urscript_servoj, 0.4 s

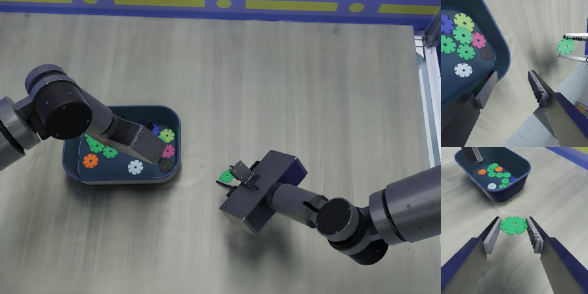R joints -41 88 140 75 -17 -38 -77, 390 -20 114, 44 55 -71, 78 -63 0, 31. L joints -122 -92 145 -72 -45 74 -25, 415 117 126, -7 -47 -88, -42 -79 45, 41. Camera 79 -16 1042, 37 1 -93, 3 -100 0
servoj([-0.7135, 1.5274, 2.4520, 1.3115, -0.2999, -0.6654, -1.3461]) # right
rq_move(152) # right
servoj([-2.1380, -1.6130, 2.5306, -1.2595, -0.7922, 1.2942, -0.4283]) # left
rq_move(121) # left

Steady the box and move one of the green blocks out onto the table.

servoj([-0.8223, 1.5307, 2.5177, 1.2744, -0.1851, -1.0605, -1.1246]) # right
rq_move(171) # right
servoj([-2.1467, -1.5358, 2.5843, -1.2481, -0.5417, 1.3171, -0.4684]) # left
rq_move(126) # left
